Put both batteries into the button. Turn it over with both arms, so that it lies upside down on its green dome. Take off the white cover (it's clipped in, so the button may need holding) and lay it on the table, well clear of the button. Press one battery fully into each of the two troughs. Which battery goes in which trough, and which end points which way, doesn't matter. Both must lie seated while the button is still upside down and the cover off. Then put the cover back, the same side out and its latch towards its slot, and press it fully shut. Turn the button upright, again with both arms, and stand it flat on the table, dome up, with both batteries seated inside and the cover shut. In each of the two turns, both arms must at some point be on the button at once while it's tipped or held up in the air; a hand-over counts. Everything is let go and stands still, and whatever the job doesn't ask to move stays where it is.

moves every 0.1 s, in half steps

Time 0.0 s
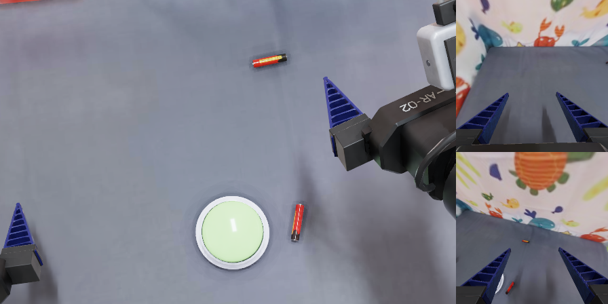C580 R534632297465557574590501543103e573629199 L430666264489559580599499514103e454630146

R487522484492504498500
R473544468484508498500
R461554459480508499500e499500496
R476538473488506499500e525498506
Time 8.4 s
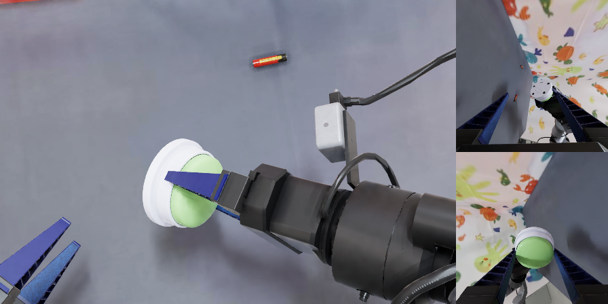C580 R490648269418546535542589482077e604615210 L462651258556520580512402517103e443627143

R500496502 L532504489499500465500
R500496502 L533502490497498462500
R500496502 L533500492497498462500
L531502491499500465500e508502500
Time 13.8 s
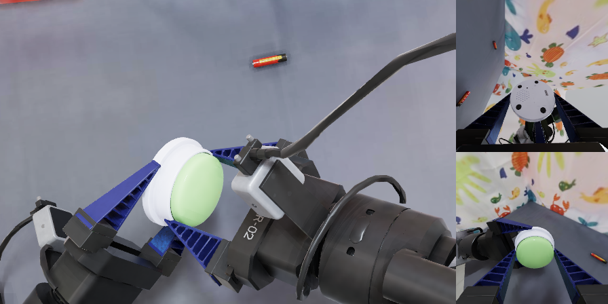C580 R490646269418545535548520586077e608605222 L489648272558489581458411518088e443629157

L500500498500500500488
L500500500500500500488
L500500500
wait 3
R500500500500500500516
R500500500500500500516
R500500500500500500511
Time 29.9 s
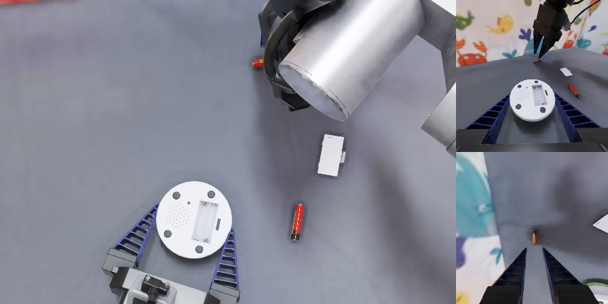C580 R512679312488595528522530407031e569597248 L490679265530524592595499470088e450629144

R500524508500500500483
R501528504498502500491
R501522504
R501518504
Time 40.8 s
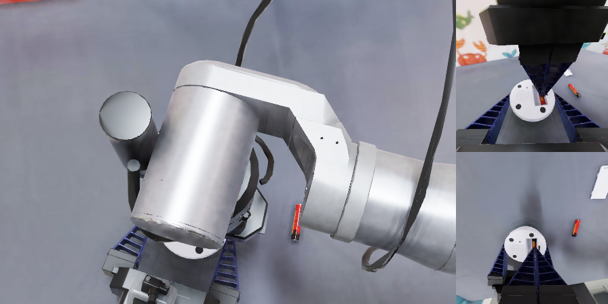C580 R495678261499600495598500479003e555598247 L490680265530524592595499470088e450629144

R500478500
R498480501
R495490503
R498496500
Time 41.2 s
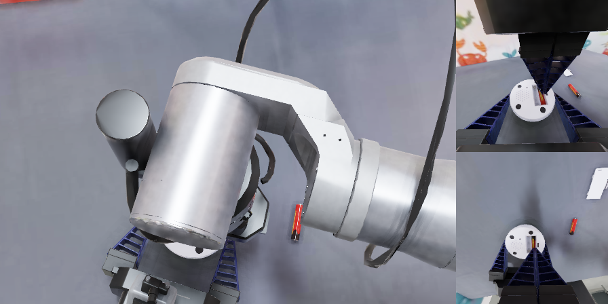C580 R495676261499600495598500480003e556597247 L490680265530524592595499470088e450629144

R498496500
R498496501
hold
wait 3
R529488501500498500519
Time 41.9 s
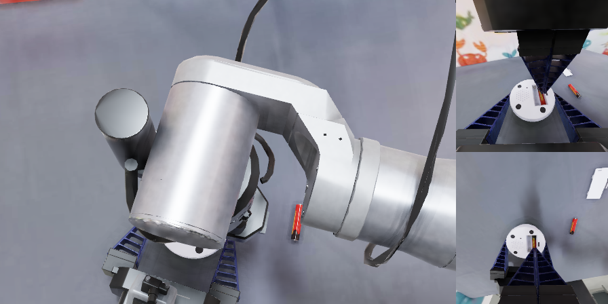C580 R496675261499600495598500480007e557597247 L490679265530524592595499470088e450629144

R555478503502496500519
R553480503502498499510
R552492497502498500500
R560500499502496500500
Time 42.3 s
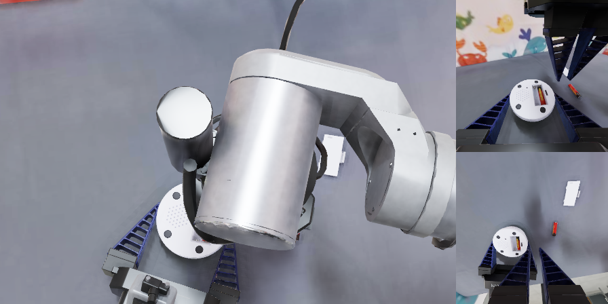C580 R508671263499600497598500482021e568596248 L490679265530524592595499470088e450629144

R562504499
R533500498
R523512498502498500500
R519520499e521494499
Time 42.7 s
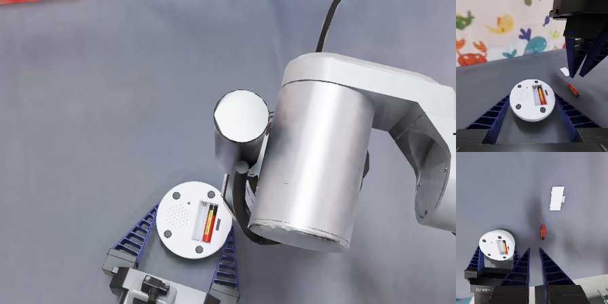C580 R515673263499600498598501483021e576596248 L490679265530524592595499470088e450629144

R523524498e518494501
R519518499502498499500
R515514498
R513514497
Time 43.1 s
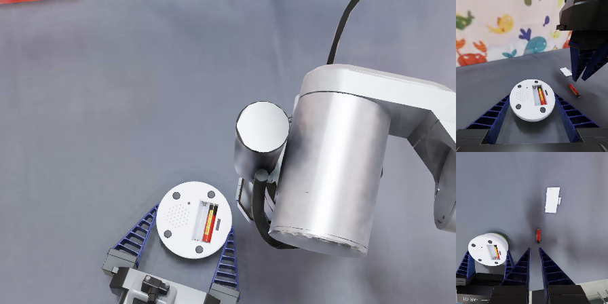C580 R518676263499600499599501483021e579596247 L490679265530524592595499470088e450629144

R511512499
R511512497
R513512497
R513512497500498498500
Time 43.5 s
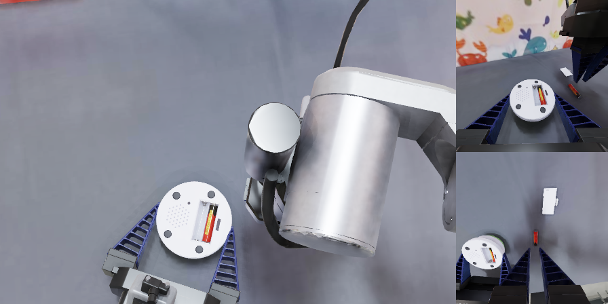C580 R521678263500600500599500483021e580596247 L490679265530524592595499470088e450629144

R507508498
R503504497
hold
hold
R500504498
R500504498
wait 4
R500514500
R500526500
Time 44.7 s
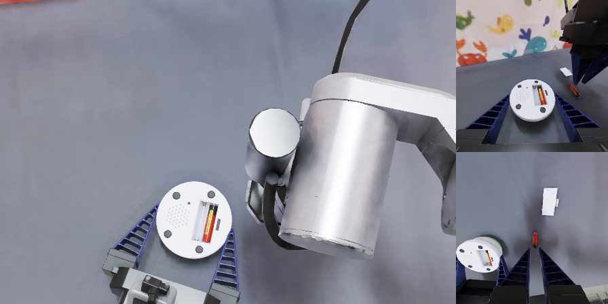C580 R521680263500600500599500484021e580597246 L490679265530524592595499470088e450629144

R502528499
R502522500
R502516500
R502514500
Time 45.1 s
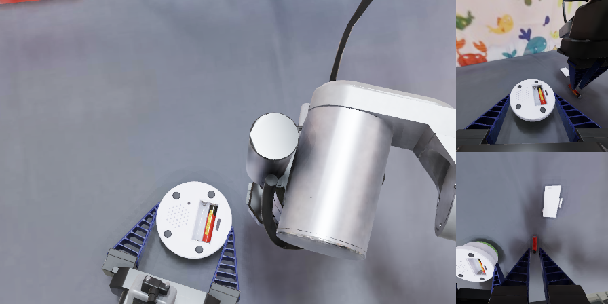C580 R521685263500600500599500484021e580599245 L490679265530524592595499470088e450629144

R500512500
R500512500
R500512500
R502512500
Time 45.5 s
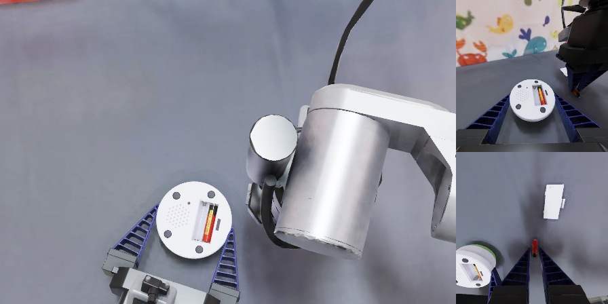C580 R521687263500600500599500484021e579599245 L490679265530524592595499470088e450629144

R500506500
hold
hold
hold
hold
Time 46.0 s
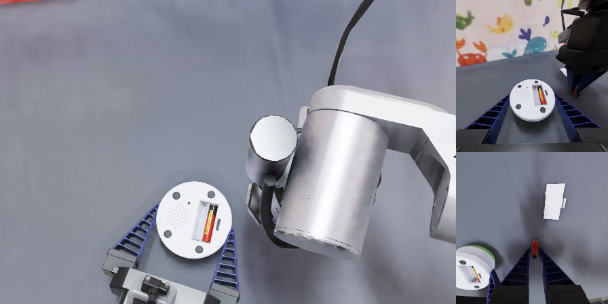C580 R521688263500600500599500484021e579600245 L490679265530524592595499470088e450629144

R500500500500500500486
R500500500500500500486
R500500500500500500493
hold
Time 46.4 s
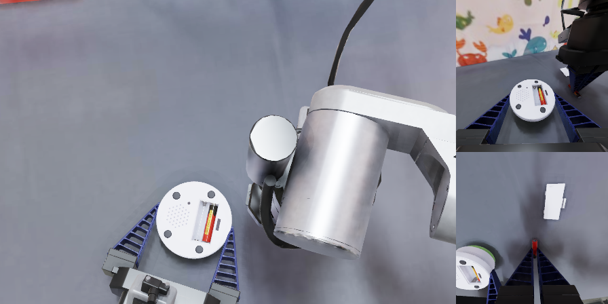C580 R521688263500600500599500484009e579599245 L490679265530524592595499470088e450629144

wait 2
R496458499
R490416500500502500500
R457412508
R433432504501502502500
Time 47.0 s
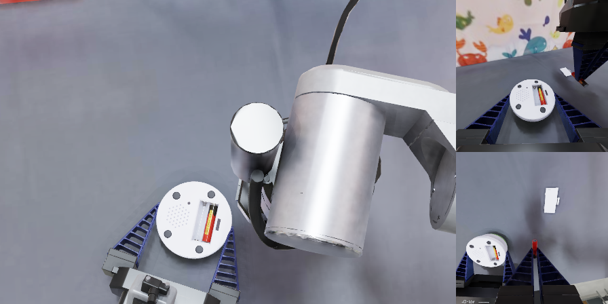C580 R517674263501600499598499483009e577595248 L490679265530524592595499470088e450629144

R422462499
R429486503501502502500
R442498502
R465500501
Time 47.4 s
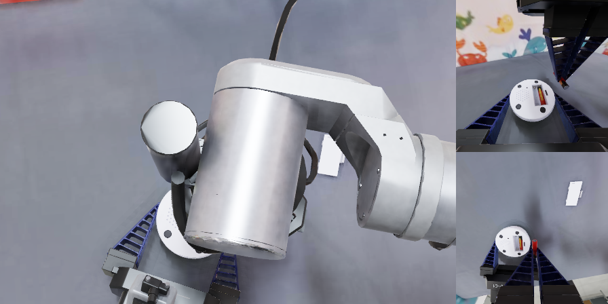C580 R503671262499600499598501482009e565595249 L490679265530524592595499470088e450629144

R470504503500502498500
R470508503
R471506501502502500500
R479506503
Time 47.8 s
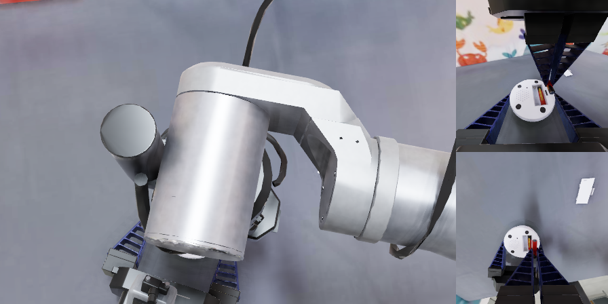C580 R497673262500600500598500481009e559595249 L490679265530524592595499470088e450629144

R482504499
R484504500
R487502503
R487502503
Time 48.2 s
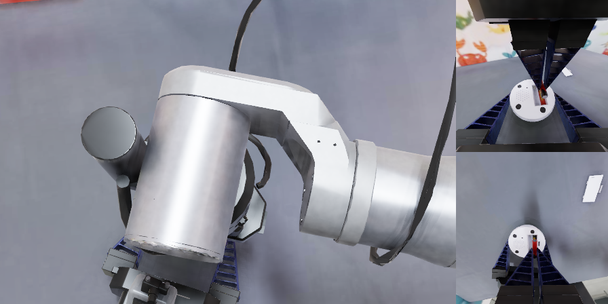C580 R494673262500600500598500480009e555595248 L490679265530524592595499470088e450629144

R487502501
R487502501
R491502502
hold
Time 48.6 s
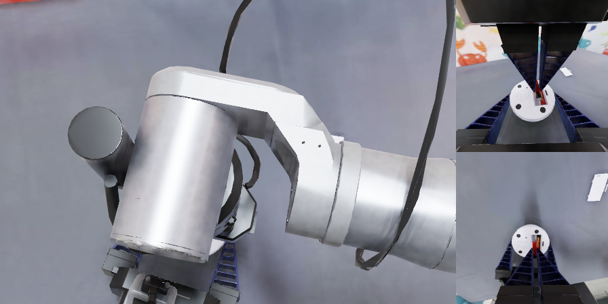C580 R492674262500600500598500480009e553595248 L490679265530524592595499470088e450629144

hold
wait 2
R500504500
R500510500
R500514500
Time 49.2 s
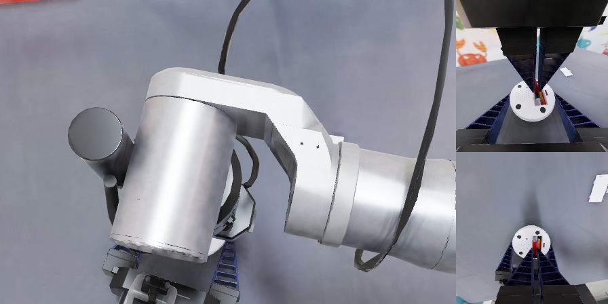C580 R492675263500600501598501481009e553595248 L490679265530524592595499470088e450629144

R502516499
R502514499
R500510498
R500506498
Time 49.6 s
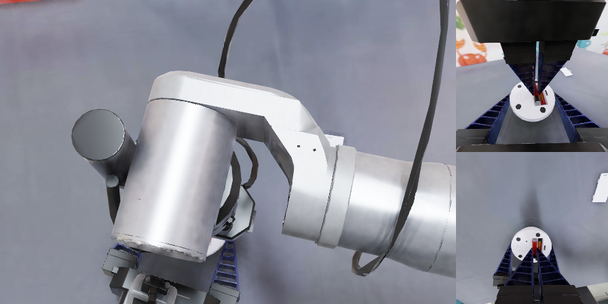C580 R492677263500600501598500481009e553596247 L490679265530524592595499470088e450629144

R502504499
hold
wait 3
R500500500498502500505
R500500500498502500505
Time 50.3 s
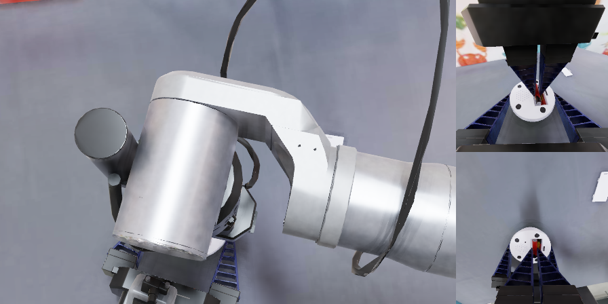C580 R493678263500600500598500480011e553596247 L490679265530524592595499470088e450629144

hold
hold
hold
hold
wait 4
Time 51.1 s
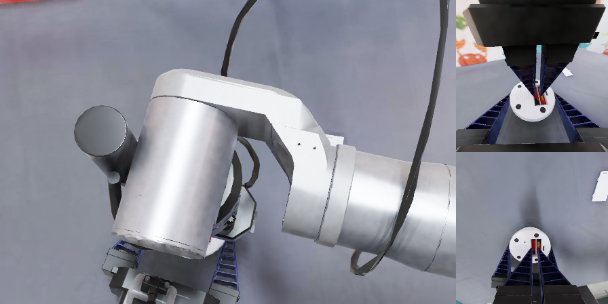C580 R493678263500600500598500480012e552596247 L490679265530524592595499470088e450629144

R498500500501500502493
R498500500501500502493
hold
R508502502
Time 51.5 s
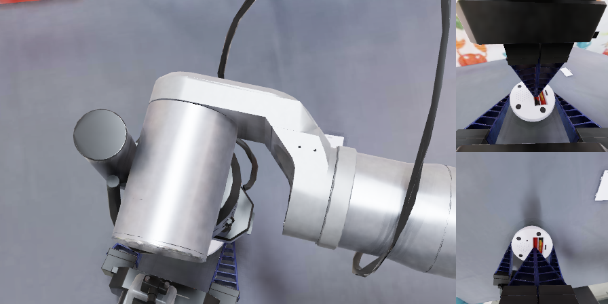C580 R492677262499600500598501480002e553596247 L490679265530524592595499470088e450629144

R506502501
hold
R500502500
R498504500
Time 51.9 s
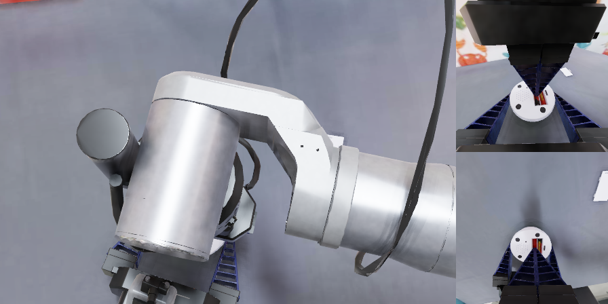C580 R492677263499600500598501480002e553596247 L490679265530524592595499470088e450629144

R500506500
R500504500
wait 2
R500490500
R500478500
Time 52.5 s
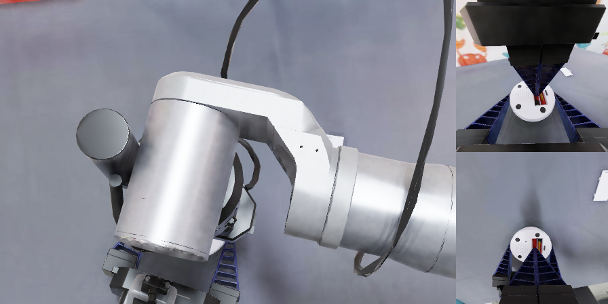C580 R492677262499600500598500480002e553596247 L490679265530524592595499470088e450629144

R498482501
R498492501
hold
hold
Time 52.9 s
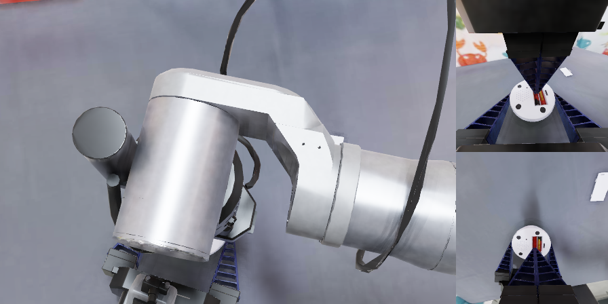C580 R492675263499600500598501480002e554595248 L490679265530524592595499470088e450629144

hold
hold
R523486514499500496532
R549476527498500491532
R545476528500500494519
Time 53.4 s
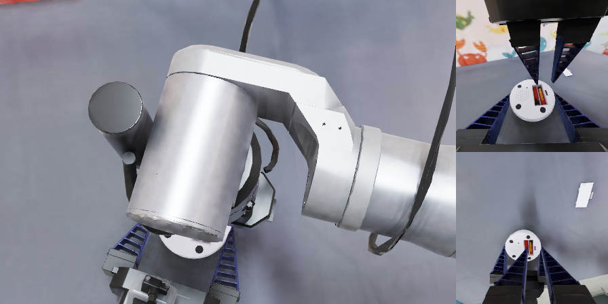C580 R499673266503600499598497479032e556594249 L490679265530524592595499470088e450629144

R545488526500498494500
R555496528498498493500
R552498530498502493500
R553500528500502494500
